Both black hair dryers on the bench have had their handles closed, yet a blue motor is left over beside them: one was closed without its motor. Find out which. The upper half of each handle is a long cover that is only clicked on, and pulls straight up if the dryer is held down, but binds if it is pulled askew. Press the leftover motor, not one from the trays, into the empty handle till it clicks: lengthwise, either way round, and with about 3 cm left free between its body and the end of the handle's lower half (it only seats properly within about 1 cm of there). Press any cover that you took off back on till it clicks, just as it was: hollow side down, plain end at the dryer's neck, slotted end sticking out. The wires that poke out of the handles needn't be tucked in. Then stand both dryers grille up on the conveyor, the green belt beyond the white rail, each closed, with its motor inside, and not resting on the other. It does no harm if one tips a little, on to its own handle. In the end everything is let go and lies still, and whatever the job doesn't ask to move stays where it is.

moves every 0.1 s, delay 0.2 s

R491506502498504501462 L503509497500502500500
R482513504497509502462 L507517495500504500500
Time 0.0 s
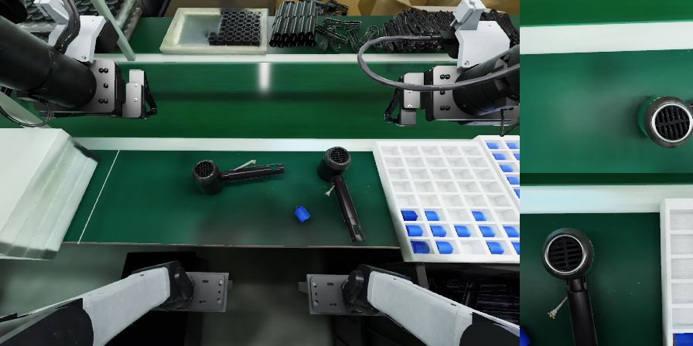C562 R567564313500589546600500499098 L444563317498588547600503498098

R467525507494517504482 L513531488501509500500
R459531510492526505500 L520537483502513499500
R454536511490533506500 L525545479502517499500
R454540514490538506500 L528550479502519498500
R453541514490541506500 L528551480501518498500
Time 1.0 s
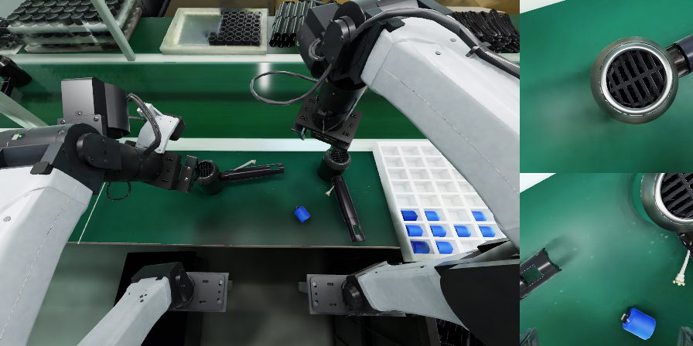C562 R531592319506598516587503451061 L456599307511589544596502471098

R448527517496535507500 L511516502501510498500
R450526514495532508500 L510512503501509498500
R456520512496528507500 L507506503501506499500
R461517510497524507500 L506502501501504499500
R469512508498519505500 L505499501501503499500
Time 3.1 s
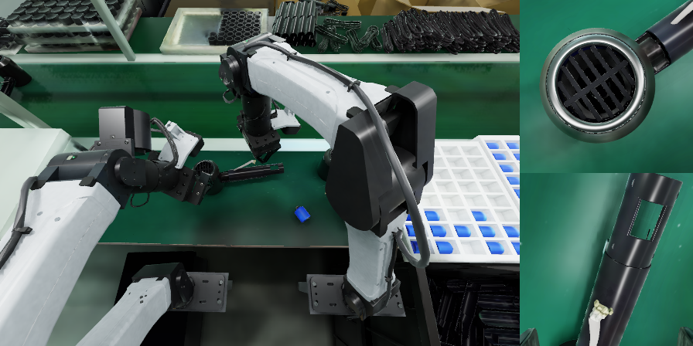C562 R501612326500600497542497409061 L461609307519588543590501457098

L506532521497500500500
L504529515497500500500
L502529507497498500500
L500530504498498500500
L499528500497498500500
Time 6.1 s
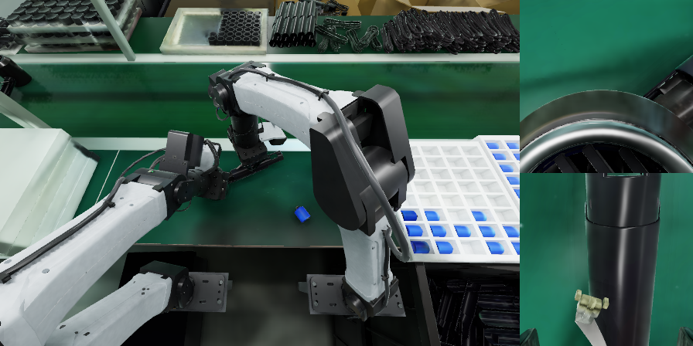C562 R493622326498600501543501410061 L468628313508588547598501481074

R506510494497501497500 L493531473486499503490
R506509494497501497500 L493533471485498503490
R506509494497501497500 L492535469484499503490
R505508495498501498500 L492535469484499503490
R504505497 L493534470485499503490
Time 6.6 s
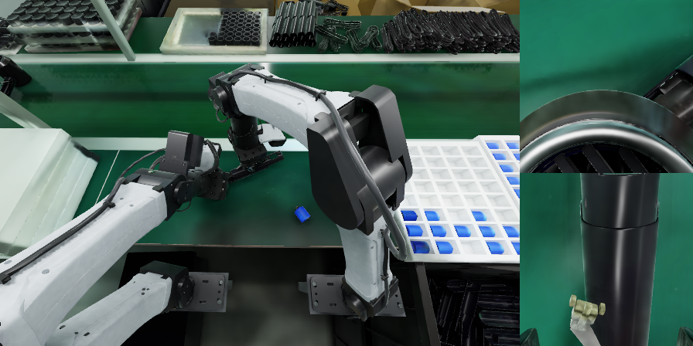C562 R493624326499600500543500410061 L468628313508588547598501481074

R502502499 L493534470485499503490
L493533471485499503490
L493533471485499503490
L493533471485499503490
L493533471485499503490
L493533471485499503490
L493533471485499503490
L493533471485499503490
L493533471485498503490
L493533471485499503490
L493533471485499503490
L493533471485499503490
L493533471485499503490
R501502501 L493533471485499503490
R501505502 L493533471485499503490
R501507502 L493533471485499503490
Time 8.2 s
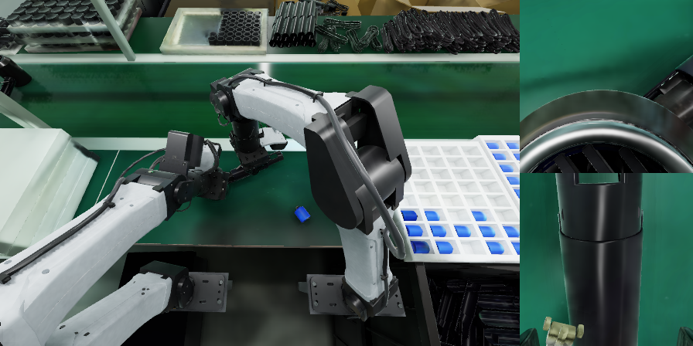C562 R494626325501600498542498409061 L468628313508588547598501481074

R502507502499499499500 L493533471485499503490
R502509501 L493533471485499503490
R502511501 L493533471485499503490
R502511500 L493533471485499503490
R503509500 L493533471485499503490
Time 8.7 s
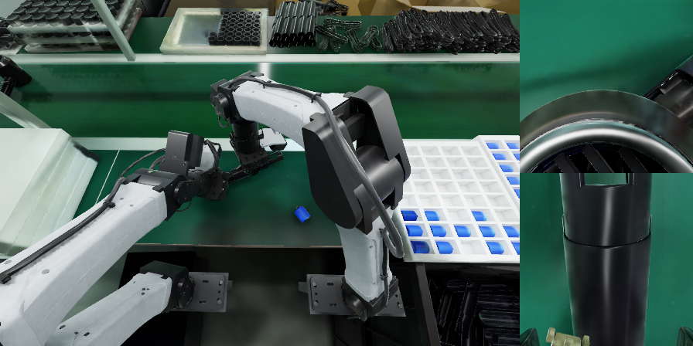C562 R494627325500600499542499409061 L468628313508588547598501481074

R502506500 L493533471485499503490
R502505500 L493533471485499503490
R502505500 L493533471485499503490
R502505500 L493533471485499503490
R501504501 L493533471485499503490
R501502501 L493533471485499503490
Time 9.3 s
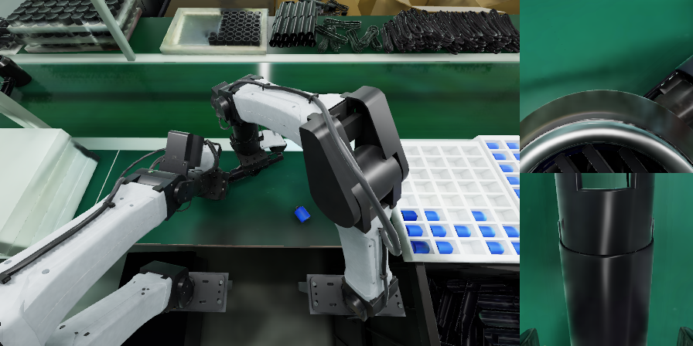C562 R494629325501600498542498409061 L468628313508588547598501481074

L493533471485499503490
L493533471485499503490
L493533471485499503490
R499499500501500501494 L493533471485499503490
R499499500501500501494 L493532471485499503490
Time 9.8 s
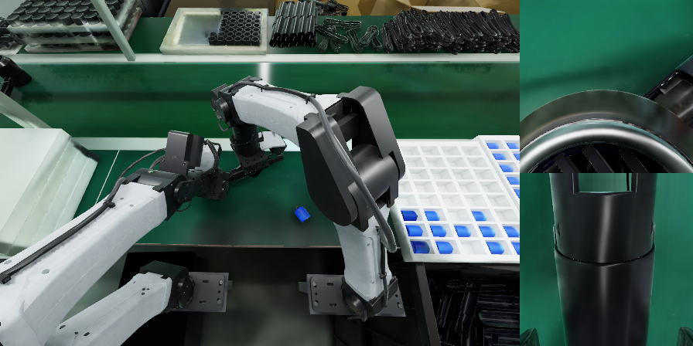C562 R494630325501600497543497410061 L468628313508588547598501481074

R500499500500500500489 L493533471485499503490
R501498499500500500489 L493533471485499503490
R500498500500500500489 L493533471485499503490
R500498500500500500489 L493533471485499503490
R500498500500500500489 L493533471485499503490
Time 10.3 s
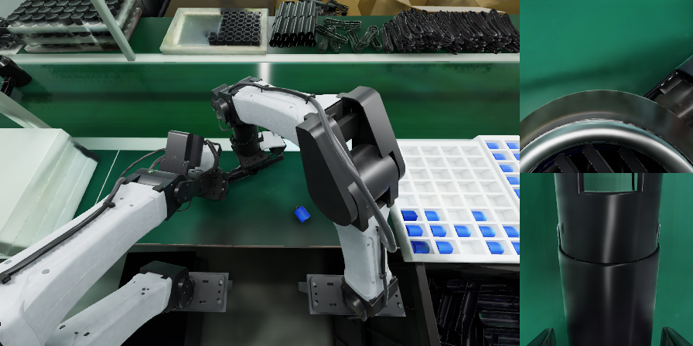C562 R494630325501600498543498410044 L468628313508588547598501481074

R499498501501500501489 L493533471485498503490
R499498501501500501489 L493533471485499503490
R500498500500500500494 L493533471485499503490
R500498500500500500494 L493533471485499503490
R498492502501500501494 L493533471485499503490
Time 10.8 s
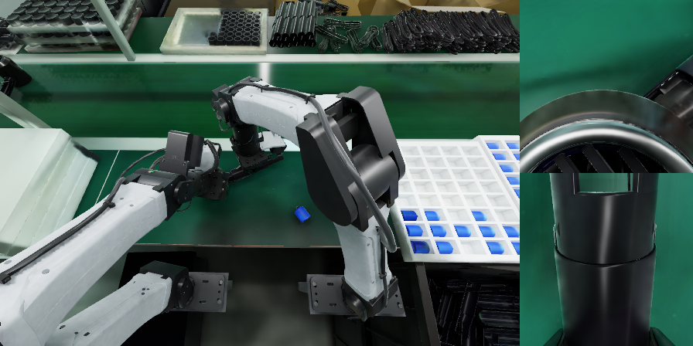C562 R494630325501600497543497410034 L468628313508588547598501481074

R497486504501500501504 L493533471485499503490
R496473505 L493533471485499503490
R496460505 L493533471485499503490
R503452495503500502500 L493533471485499503490
R510456484504500503500 L493533471485499503490
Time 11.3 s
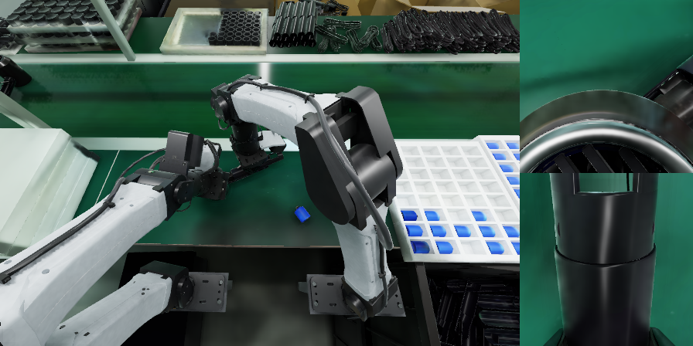C562 R494628325502600496543495410034 L468628313508588547598501481074

R513467480503500502500 L493533471485499503490
R513479480 L493533471485499503490
R510492484 L493533471485498503490
R509498486 L493533471485499503490
R507496488 L493533471485499503490
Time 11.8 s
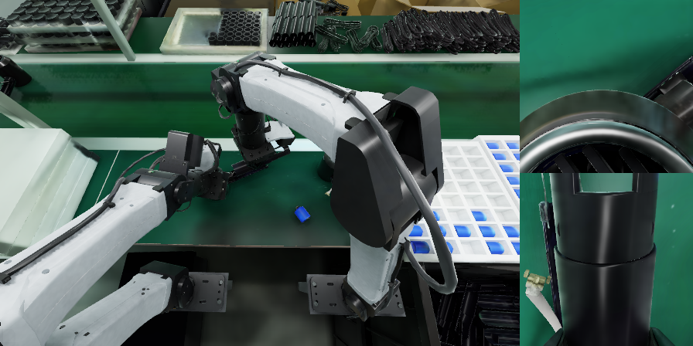C562 R498615320501600498544498410034 L468628313508588547598501481074

R505493492 L493533471485499503490
R503492494502501502500 L493533471485498503490
R503493494502501502500 L493533471485499503490
R504494492 L493533471485499503490
R503494493 L493533471485498503490
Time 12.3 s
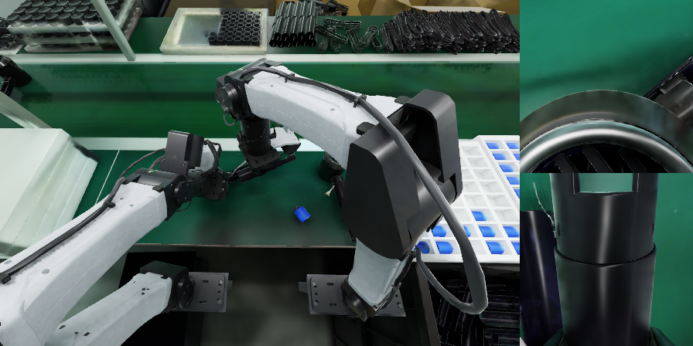C562 R501616316502600496543496410034 L468628313508588547598501481074

R502493495 L493533471485498503490
R500494497 L493533471485499503490
R499494498 L493533471485499503490
R499494498 L493533471485498503490
R499495498 L493533471485499503490
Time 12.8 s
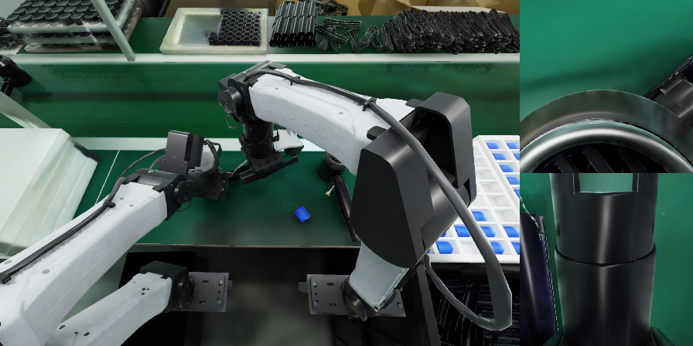C562 R502616314502600496543496410034 L468628313508588547598501481074

R499494498 L493533471485499503490
R499495499 L493533471485499503490
R499497499 L493532471485498503490
L493533471485499503490
L493533471485499503490
L493533471485499503490
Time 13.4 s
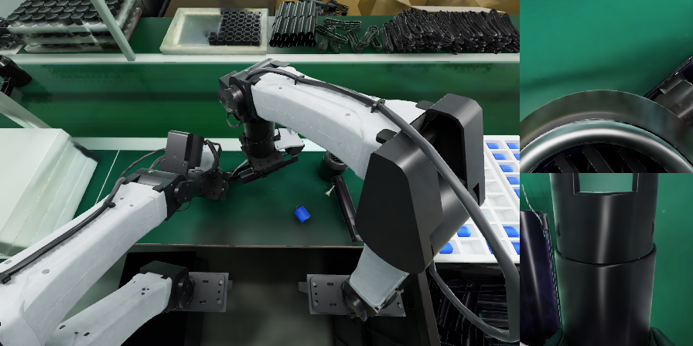C562 R502614314501600498543498410034 L468628313508588547598501481074

L493533471485499503490
R502508496 L493533471485499503490
R506516493 L493533471485499503490
R511526488 L493533471485499503490
R514533487 L493533471485498503490
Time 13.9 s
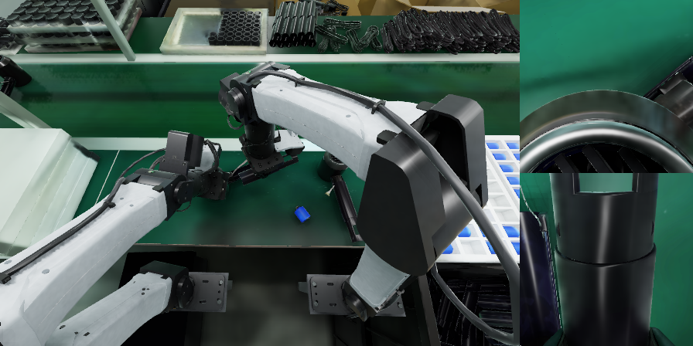C562 R503616314500600499543499410034 L468628313508588547598501481074

R512526490 L493533471485499503490
R510524493 L493533471485499503490
R506522498 L493532471485499503490
R505522498 L493533471485499503490
R505520499 L493533471485499503490
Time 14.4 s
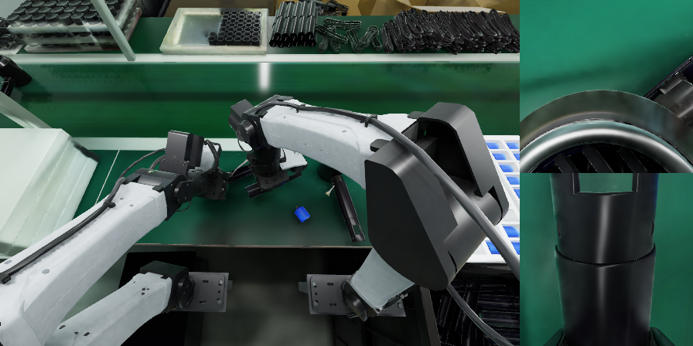C562 R506628309500600499543499410034 L468628313508588547598501481074

R504519500 L493533471485499503490
R503518500 L493532471485499503490
R504518500497499498500 L493533471485499503490
R504519499497499498500 L493533471485498503490
R504521499496499497500 L493533471485499503490
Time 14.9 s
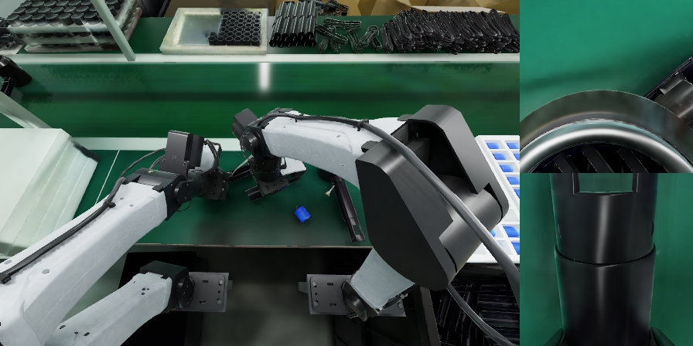C562 R506632309499600501543502410034 L468628313508588547598501481074

R505521498496499497500 L493533471485499503490
R505521499496499497500 L493532471485499503490
R505518498496499497500 L493533471485499503490
R505515498496499497500 L493533471485499503490
R506513498496499497500 L493533471485499503490
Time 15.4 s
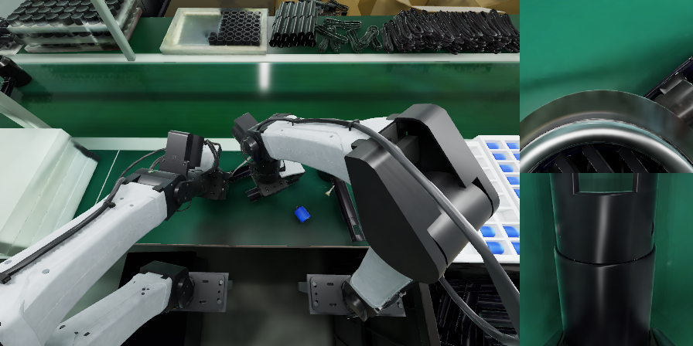C562 R505636310498600501543502410034 L468628313508588547598501481074

R505512499497499498500 L493533471485499503490
R505512499497499498500 L493533471485499503490
R504509499497499498500 L493533471485499503490
R504505500 L493533471485499503490
R502502501 L493533471485499503490
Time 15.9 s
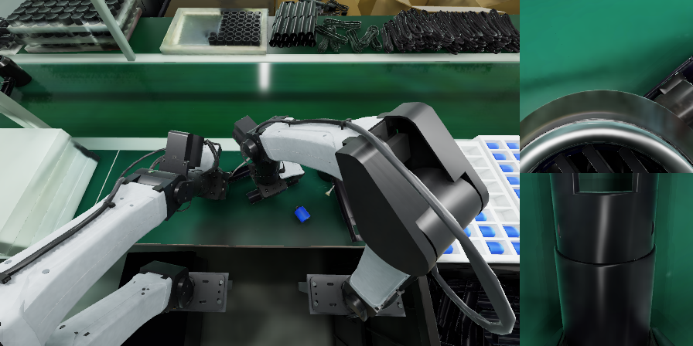C562 R506638309500600499544500410034 L468628313508588547598501481074

L493533471485499503490
L493533471485498503490
L493533471485499503490
R500499501500501500527 L493532471485499503490
R499499501500501500527 L493533471485499503490
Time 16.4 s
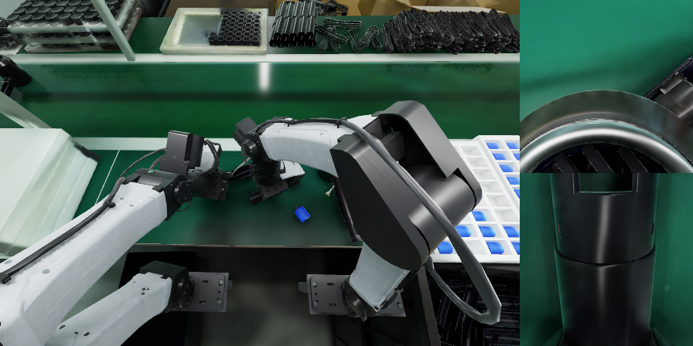C562 R507640309501600498544498410034 L468628313508588547598501481074

R499499501500501501514 L493533471485499503490
R498499502 L493533471485498503490
R499499501 L493533471485499503490
R498499501 L493533471485499503490
R497489502 L493533471485499503490
R496479504 L493533471485498503490
R498468502501498501500 L493533471485499503490
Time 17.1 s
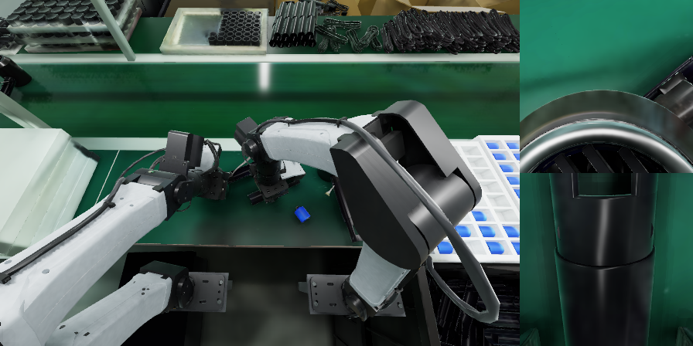C562 R507639309501600498544498410060 L468628313508588547598501481074

R501460500502496501500 L493532471485499503490
R505464497503485502500 L493533471485499503490
R505470498505474504500 L493533471485499503490
R511480493504463504500 L493533471485499503490
R517488486502456502500 L493533471485499503490
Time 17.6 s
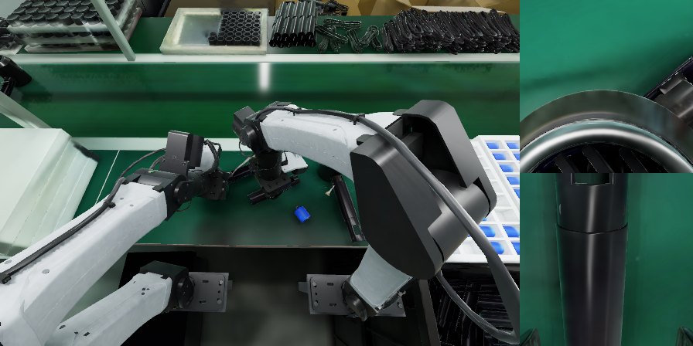C562 R508630308502600496549495413060 L468628313508588547598501481074

R521493480501453501500 L493533471485499503490
R521495480501451501500 L493533471485499503490
R520495480501450501500 L493533471485499503490
R520495481501449501500 L493533471485499503490
R520496481502449501500 L493533471485499503490
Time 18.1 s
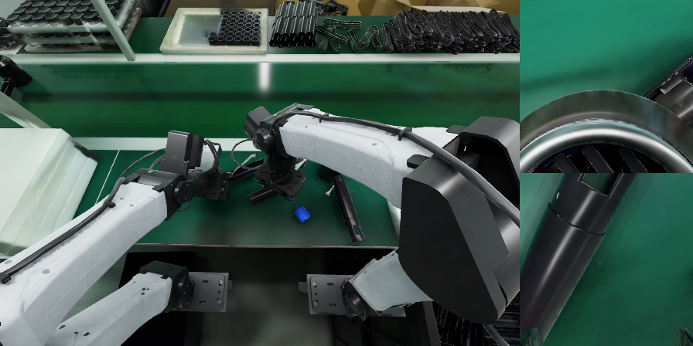C562 R514627304501600497586497448060 L468628313508588547598501481074

R520496481502449501500 L493533471485499503490
R521497481502449501500 L493533471485499503490
R521498481502449501500 L493533471485499503490
R520500482502451501500 L493533471485499503490
R518501484502452501500 L493533471485499503490
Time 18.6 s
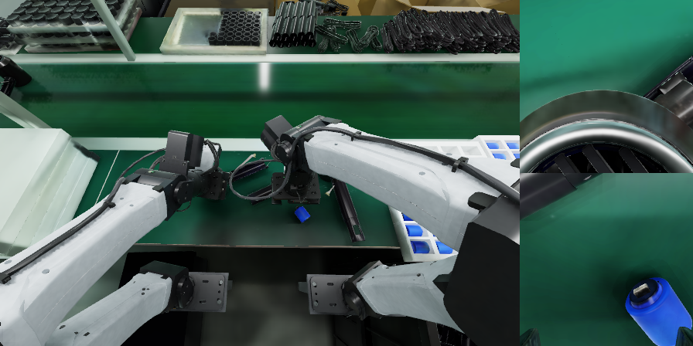C562 R522626296501600496600499506060 L468628313508588547598501481074

R513502489502460501500 L493533471485499503490
R508503493502466501500 L493533471485499503490
R505506495502478501500 L493533471485499503490
R505509496501487501500 L493533471485499503490
R504507496501493500500 L493533471485499503490
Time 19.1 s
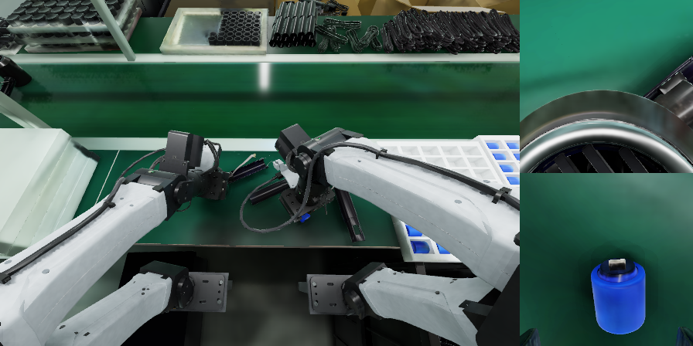C562 R527627292501600497585501552060 L468628313508588547598501481074

R503503497501496500500 L493533471485499503490
R502502497501497500500 L493532471485499503490
R501502497 L493533471485499503490
R502502497 L493533471485499503490
R502501496 L493533471485499503490
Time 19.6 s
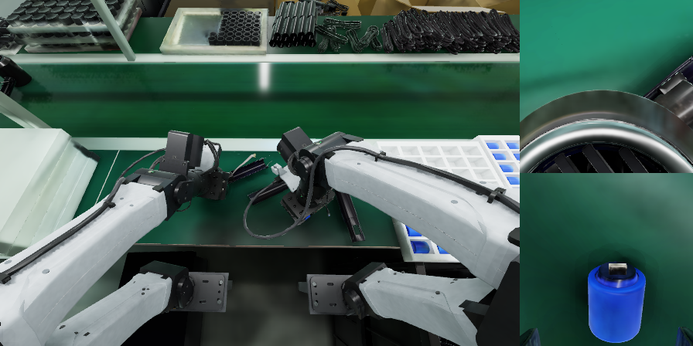C562 R527629292501600497581501558060 L468628313508588547598501481074

R501500497 L493533471485499503490
L493533471485499503490
L493533471485499503490
L493533471485499503490
L493533471485499503490
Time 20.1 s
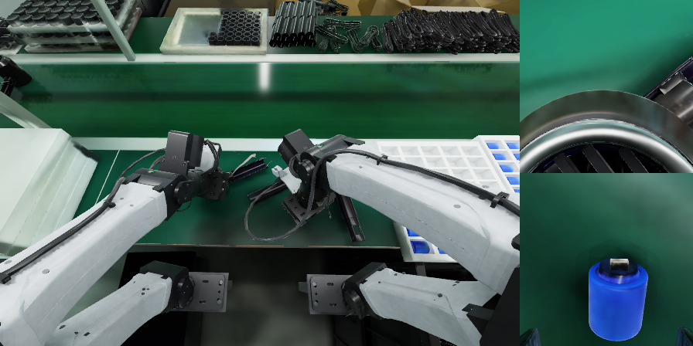C562 R528630291500600497581501559060 L468628313508588547598501481074

L493533471485499503490
L493533471485499503490
R502505501500502500500 L493532471485499503490
R503510502500504500500 L493533471485499503490
R503509500500504500500 L493533471485499503490
R503510499499504499500 L493533471485499503490
R502510499498504499500 L493533471485499503490
